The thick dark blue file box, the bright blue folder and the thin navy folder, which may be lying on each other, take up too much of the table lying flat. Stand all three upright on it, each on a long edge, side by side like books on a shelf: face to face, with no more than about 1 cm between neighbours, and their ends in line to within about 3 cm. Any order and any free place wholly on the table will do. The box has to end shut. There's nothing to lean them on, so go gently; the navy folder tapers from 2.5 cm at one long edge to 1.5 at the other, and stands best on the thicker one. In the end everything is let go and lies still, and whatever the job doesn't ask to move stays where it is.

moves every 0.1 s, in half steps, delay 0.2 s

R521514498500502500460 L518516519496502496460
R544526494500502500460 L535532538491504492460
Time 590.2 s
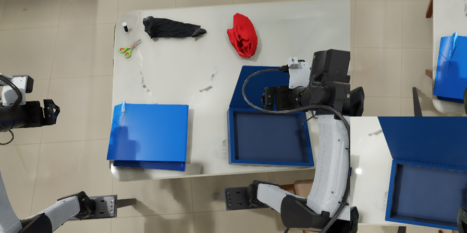C571 R580653317493590543599503510098 L405650303495588548600500510099

R559536492500502500477 L549546556488506486460
R539518496 L535540547490502488460
R532514498508492500500 L535540544490500488460
R537516499508492500500 L544538544490500485470
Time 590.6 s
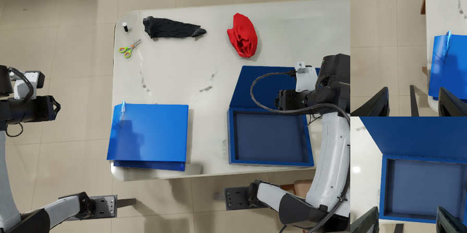C571 R589660316496592539600503503056 L411655309500590543600497505030

R547526494508494500500 L557546553487502482485
R535518497508494500500 L545538542490502485500
R533518500508492500500 L545534545492500485500
R535518503508492500500 L550528546494502483500
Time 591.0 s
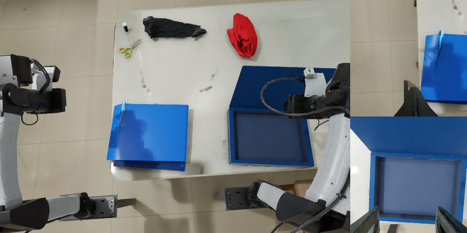C571 R598666314496592539600503501056 L417663316506593535600492504000

R544528500508492500500 L560536553491504480500
R534522502507494501500 L550530544492502485500
R533528503507492501500 L551532542491502483500
R537532507507492501500 L554528542491502483500
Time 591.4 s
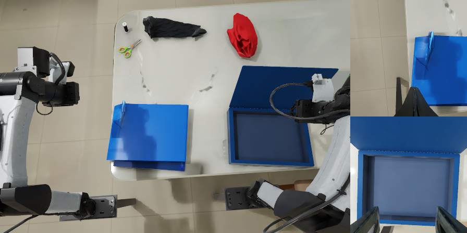C571 R605670312497592540600503500056 L424670323512595530599486502000

R545544504503494503500 L565536550491504480500
R536534506503494503500 L554532539491504483500
R533534509504494501500 L555536535490502482500
R536538509506494500500 L556532536490502482500
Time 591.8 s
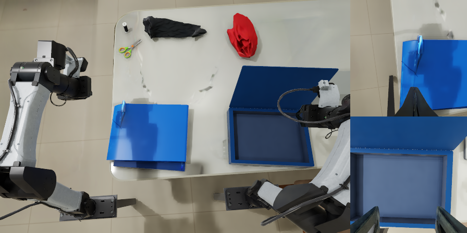C571 R613676312498592540600503500056 L431676330519595525598480501000

R544548506504496501500 L567538546488504481500
R536538506503494503500 L556532534490504485500
R533538509506494503500 L558538529488504483500
R534540510507494501500 L559538528487504482500
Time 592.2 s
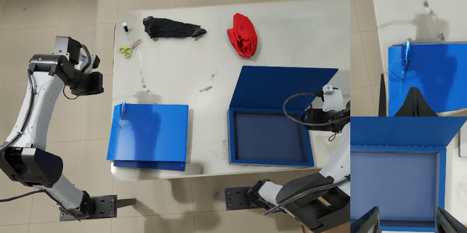C571 R619683311498592539600502499056 L439682336525595520597474500000

R540552507506496503500 L569542537487504479500
R531542507504496501500 L559536528487504482500
R530542509504496501500 L560542524484504482500
R531544510506496500500 L564540522484504482500
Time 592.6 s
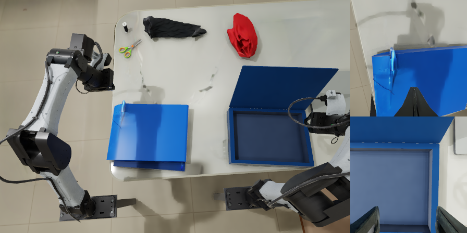C571 R626690311499592539600502498056 L447689342532594514595468499000

R537556507506498503500 L572546526482504481500
R527548506504496504500 L560540512482504484500
R524548509506496503500 L561544505480504484500
R525550515506496500500 L562544506480504484500
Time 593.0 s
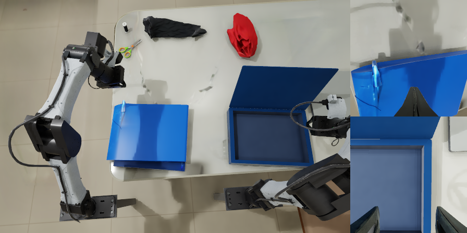C571 R632698310499592539600502497056 L455696348538592509593462498000

R526558513504498501500 L568548512480504481500
R522550509 L560544504480504484500
R517544508 L555542494478504485500
R513536509506498500500 L548532490480502487500
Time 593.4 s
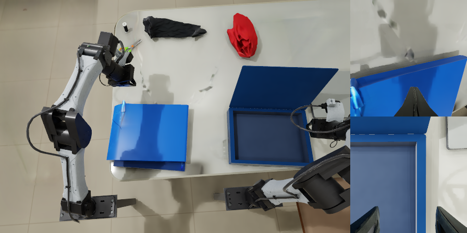C571 R636707311499592539600502496056 L463703353544590504590456497000

R507536510506498503500 L544526492483502486500
R506534508 L539526487481502488500
R504530507 L535526486483502489500
R502524507 L531522485483502492500
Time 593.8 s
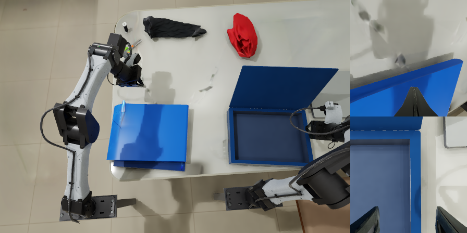C571 R638712312501592540600501496056 L469707354548588500588452498000

R497522506 L528520482483502492500
R497520506 L526518484484502493500
R496520504 L525520479483502492500
R496522504503498506500 L523522481483500492500
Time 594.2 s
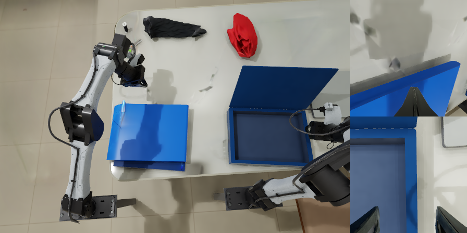C571 R640715312502591540600500495056 L472709355550587499587450498000

R492518503 L521518481484500493500
R492514503503498506500 L518514481486500495500
R490510502503498506500 L515510481487500496500
R490508502503498506500 L513508480487500496500
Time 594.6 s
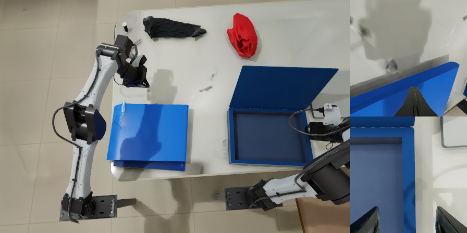C571 R640716312502591541600500495056 L473711355551586497586449498000

R490508502502498507500 L511508480487500496500
R490506502502498507500 L511508480487500496500
R490506502500498506500 L509508484489502498500
R492504500 L507508487491502497500
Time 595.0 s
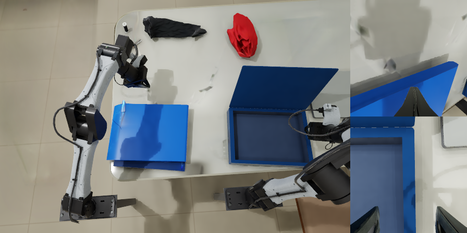C571 R640717313501591541600500496056 L474711354552586495586448500000

R494502500 L503504491
R496502499 L500500492
R496502499 L498500496
hold
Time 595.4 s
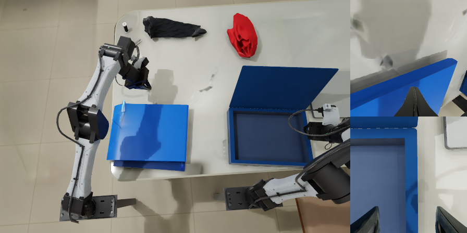C571 R640717313500591542600502496056 L475712353553585492585447501000

hold
L499496501
L499494501
L497494503
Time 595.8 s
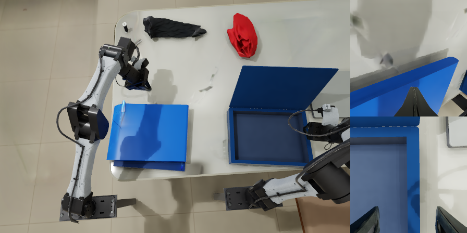C571 R639717313499591541600502496056 L475712353552585491585448502000

L497494503
L499494504
L497494503
L500494503
L499494504
L499494504
L499494504
L500496503
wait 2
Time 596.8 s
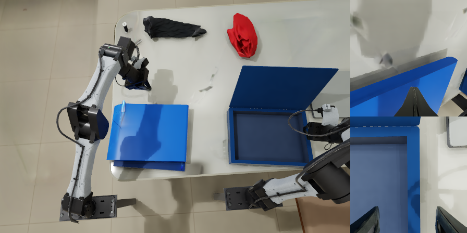C571 R639717312499591541600502496056 L475712353553585491585447501000

hold
R504510504 L504532498497500500500
R506522508 L506560497493500502500
R506520508 L506558497493498502500
R509524511 L508568500494498500500
R510524512 L510590498492498500500
